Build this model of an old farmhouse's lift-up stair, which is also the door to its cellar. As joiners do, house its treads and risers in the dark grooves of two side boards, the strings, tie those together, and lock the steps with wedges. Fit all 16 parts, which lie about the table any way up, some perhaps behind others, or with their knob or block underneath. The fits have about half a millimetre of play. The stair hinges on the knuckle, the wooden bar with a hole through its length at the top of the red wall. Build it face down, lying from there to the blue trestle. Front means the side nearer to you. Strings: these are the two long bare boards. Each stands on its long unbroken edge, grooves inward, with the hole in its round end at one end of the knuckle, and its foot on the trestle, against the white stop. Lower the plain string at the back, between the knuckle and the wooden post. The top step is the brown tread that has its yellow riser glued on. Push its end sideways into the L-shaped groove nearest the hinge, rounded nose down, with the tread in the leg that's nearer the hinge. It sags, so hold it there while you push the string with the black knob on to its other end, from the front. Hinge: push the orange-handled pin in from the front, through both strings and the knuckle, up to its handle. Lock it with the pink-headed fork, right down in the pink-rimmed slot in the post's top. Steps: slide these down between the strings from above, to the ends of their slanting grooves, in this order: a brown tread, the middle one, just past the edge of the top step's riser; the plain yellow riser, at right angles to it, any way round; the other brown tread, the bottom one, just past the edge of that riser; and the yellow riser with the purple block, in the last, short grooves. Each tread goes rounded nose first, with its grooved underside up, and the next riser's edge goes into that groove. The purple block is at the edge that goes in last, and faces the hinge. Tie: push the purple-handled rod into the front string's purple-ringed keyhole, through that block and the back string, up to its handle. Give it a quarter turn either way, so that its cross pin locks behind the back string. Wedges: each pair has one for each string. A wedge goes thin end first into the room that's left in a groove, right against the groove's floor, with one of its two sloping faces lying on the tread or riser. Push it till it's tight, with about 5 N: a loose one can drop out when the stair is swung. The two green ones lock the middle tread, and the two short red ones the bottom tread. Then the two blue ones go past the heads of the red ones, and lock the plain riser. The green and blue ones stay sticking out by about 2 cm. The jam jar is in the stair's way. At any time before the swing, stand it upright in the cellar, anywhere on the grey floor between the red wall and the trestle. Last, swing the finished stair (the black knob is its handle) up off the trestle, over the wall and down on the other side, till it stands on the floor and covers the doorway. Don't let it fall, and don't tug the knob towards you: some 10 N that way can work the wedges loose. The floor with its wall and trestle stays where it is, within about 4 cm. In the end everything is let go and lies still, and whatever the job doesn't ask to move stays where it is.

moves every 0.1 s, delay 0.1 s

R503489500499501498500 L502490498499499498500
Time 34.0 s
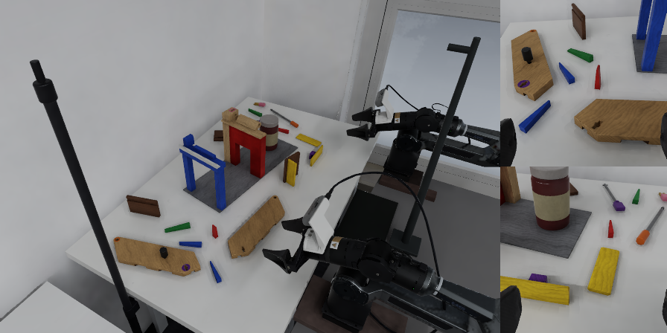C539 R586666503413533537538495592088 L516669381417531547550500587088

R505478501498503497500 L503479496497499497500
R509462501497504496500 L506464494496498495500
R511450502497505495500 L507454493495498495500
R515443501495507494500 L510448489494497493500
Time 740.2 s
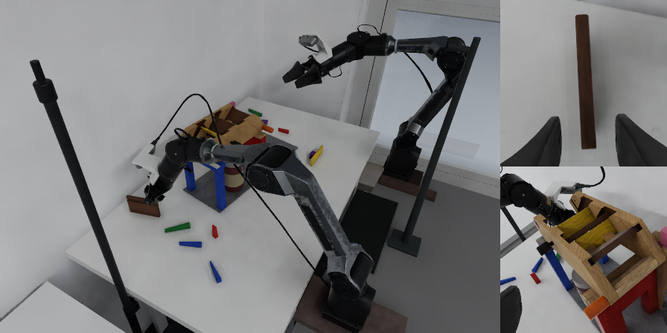C539 R530619486414534463472528592088 L434682428450586514524498597032

L502501498
L502501498
L501501498
L502501498
L502501498
L502501498
L502501498
L502501498
L501501498
L501501498
L501501498
L502501499
L502501499
L501501499
L501501498
L501501498
L501501498
L501501498
L501501498
L501501498
L501501498
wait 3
L495509501
L491518502
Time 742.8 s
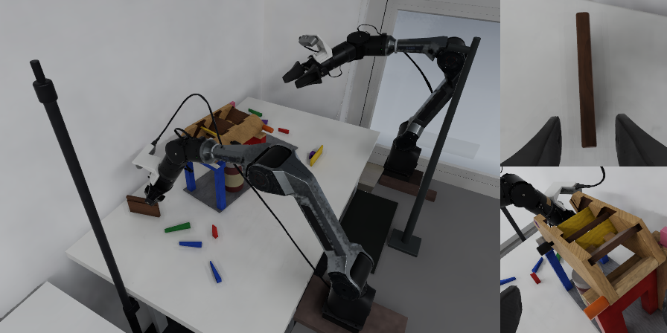C539 R530619486414534463472528592088 L435683428451586514524498597032

L491516502
L489516503
L487513503
L486511504501499502500
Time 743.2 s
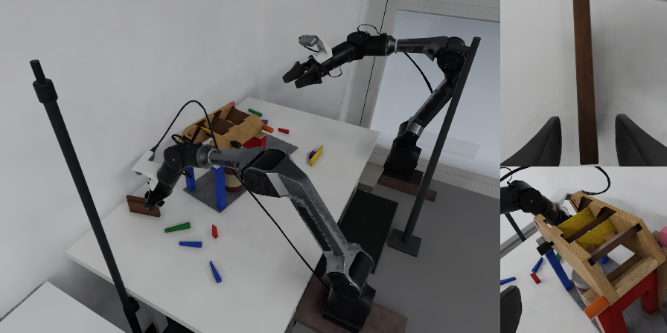C539 R530619486414534463472528592088 L433690429453587513524499597032

L489507503
L490505502
L491504501
L491503501
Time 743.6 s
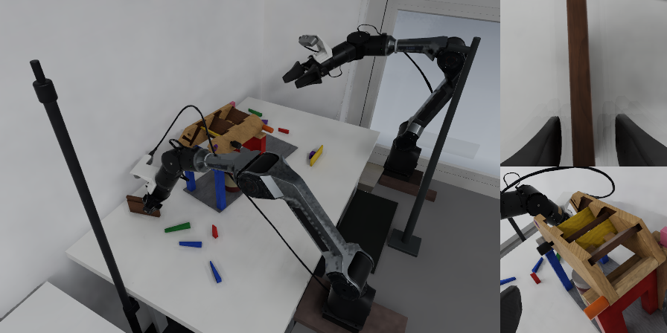C539 R530619486414534463472528592088 L431693430453587512524500597032

L491503501
L490503501
L490503501
L491501500
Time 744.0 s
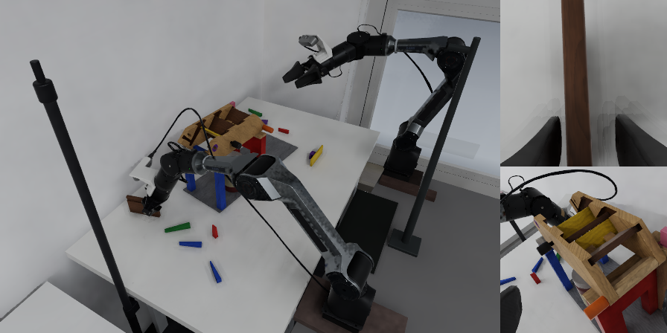C539 R530619486414534463472528592088 L430696430453587512524500597032

L492498499
L493496499502499502500
L494495499502500503500
L494495499502500503500
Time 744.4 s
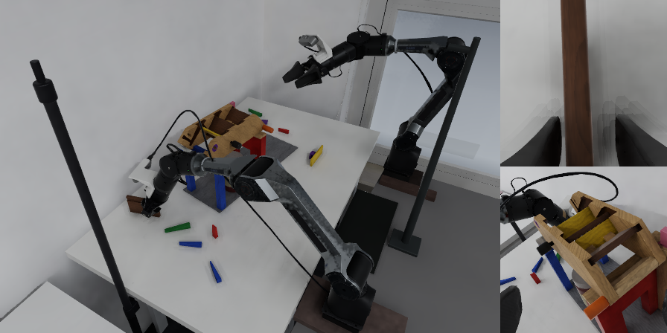C539 R530619486414534463472528592088 L429697430453587512524500597032

L495495499
L496496498
L497497497
L497496497
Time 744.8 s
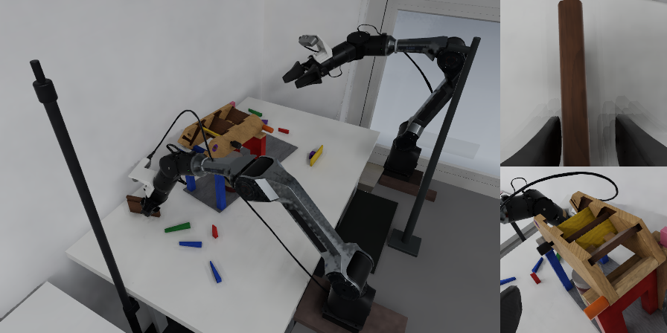C539 R530619486414534463472528592088 L429697431452587513524499597032

L497496497
L497496498
L497496497
L497496497
L497496498
L496496498
L496496498
L496496498
L496496498
L496496498
L497496498
L498497498
L499497499
L500497500
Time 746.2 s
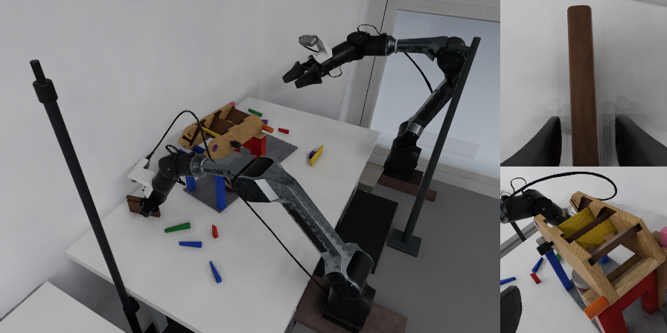C539 R530619486414534463472528592088 L428697430451586513524499597032

L500497500500500500468
L500497500500500500468
L500497500500500500482
L500497500500500500492
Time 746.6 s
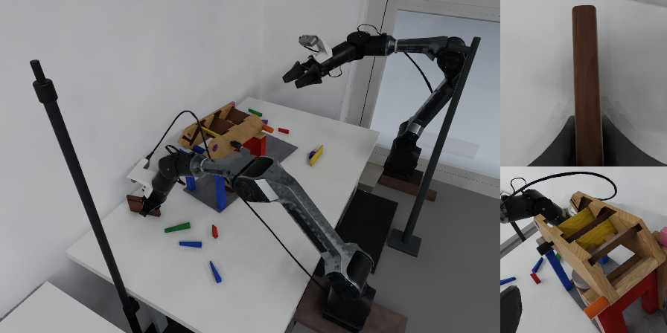C539 R530619486414534463472528592088 L428697430451586513524499597009

L500497500500500500492
L500498500500500500492
L501490500
L501483500
L501476500
L500471501
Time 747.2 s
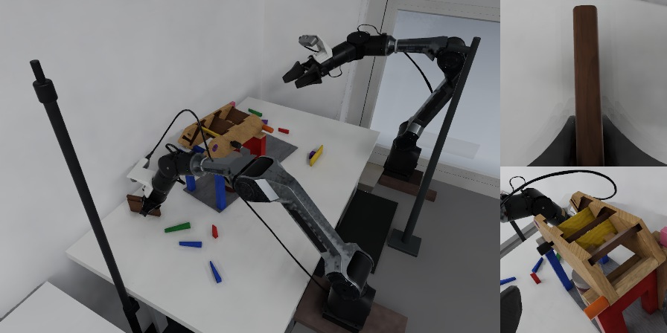C539 R530619486414534463472528592088 L428694430452587512524500597010

L500478501
L500486501
L500493501
L500496501
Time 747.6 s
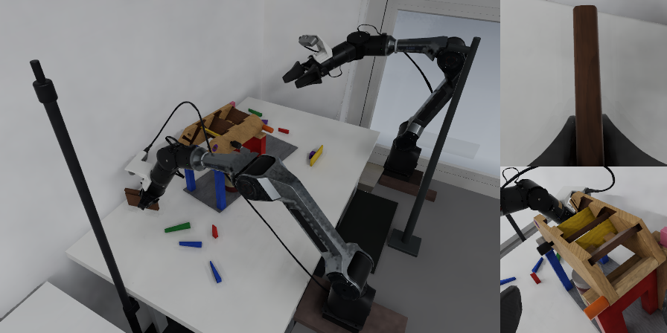C539 R530619486414534463472528592088 L428690430451586512524500597010

L500496501
L500496501
L500496501
L500496501
L500496501
L500496501
L500496501
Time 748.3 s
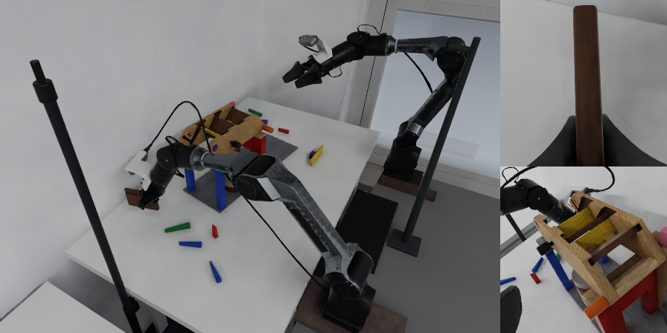C539 R530619486414534463472528592088 L428689430451586513524499597010

L500497501
hold
hold
hold
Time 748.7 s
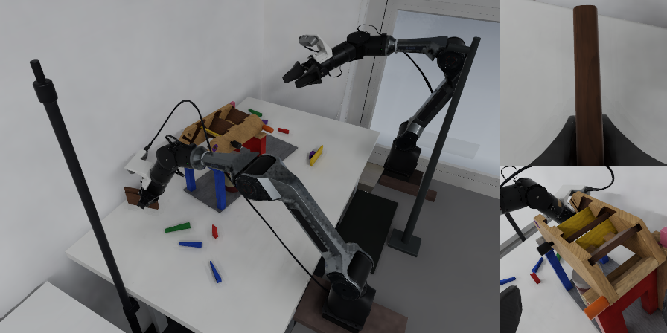C539 R530619486414534463472528592088 L428689430451586513524499597010

hold
R502494501497502500500 L496488503504500503492
R504488503493504499500 L493476506507501505492
R505482504489505499500 L490463508510502508492
R506479506488506498500 L487457508512502511492
R506482505490505498500 L488460507511502510492
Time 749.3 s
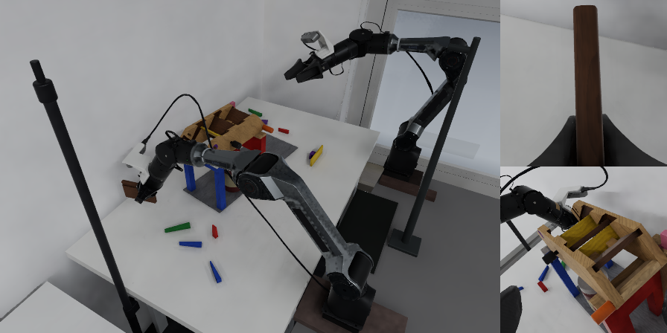C539 R531615487412532464476535590088 L426681432447583519525494597010

R507483505489505498500 L489460506511501511492
R507483506489505498500 L490462505511501510492
R508482507488506497500 L490459505512501511492
R509476508486507497500 L489449504514501513492
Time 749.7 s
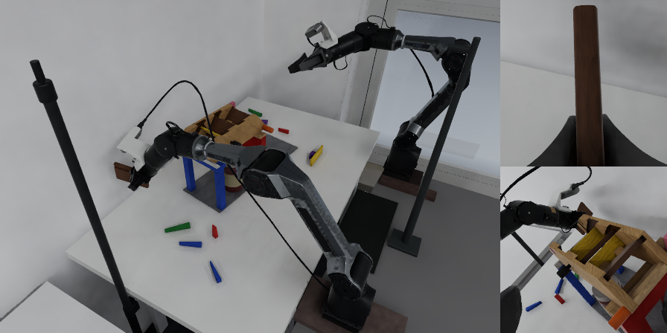C539 R533607488411528465482549585088 L422666434439573530527484595010

R511472509484509497500 L488440503515501516492
R511473508484508498500 L490441501514501516492
R510476509485508498500 L492445501513500515492
R509479509486508498500 L493451500512500513492
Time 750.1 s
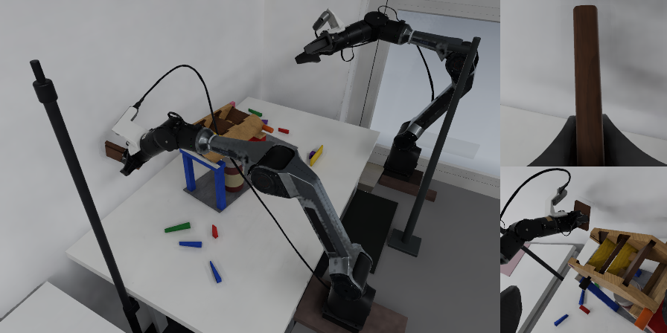C539 R537598489409525466488562578088 L420650434431561538531477592010

R506476509486509499500 L498447503512501514492
R504472510485510500500 L503439505512503516492
R495482508489508500500 L511443513510506516492
R487493506494506500500 L516452519507508514492
